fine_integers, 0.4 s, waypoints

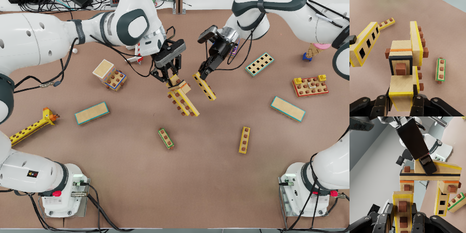R 360 -71 276, -83 55 -9, 34 37 -86, 31. L 356 39 260, -38 -33 -86, -65 76 0, 32. Camera -89 23 1038, 35 1 -94, 0 -100 -1
35979,-7146,27585,-12250,-11444,3500,3106,35582,3881,26041,9217,-24712,2471,3183

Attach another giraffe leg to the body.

34562,-5690,27200,-12473,-11447,3511,4,35590,3859,26044,9219,-24704,2465,28
